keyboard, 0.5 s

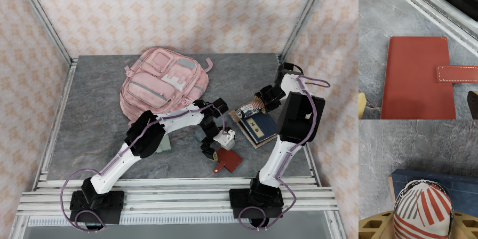R 362 897 578, -19 96 19, 43 25 -87, 42. L 182 920 367, 50 71 -50, -69 -1 -72, 94. Camera 957, 0 87 49, 100 1 0

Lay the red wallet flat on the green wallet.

R> x18 L> f23
